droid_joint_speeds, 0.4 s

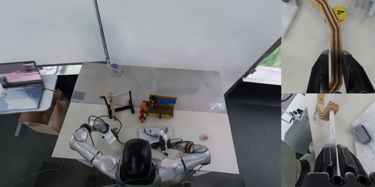R joints -58 -82 105 -18 86 -10 41, 159 -72 70, -3 91 -42, 71 -28 -65, 8. L joints -96 76 -127 6 -12 -51 -33, 203 149 71, -16 -50 -85, -64 71 -30, 14. Camera -90 -17 1136, 51 2 -86, 4 -100 0

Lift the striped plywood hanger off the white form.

[-0.03, 0.07, -0.02, -0.01, 0.03, 0.04, -0.07, 1.00, -0.01, 0.01, 0.00, -0.03, 0.00, 0.02, 0.00, 1.00]
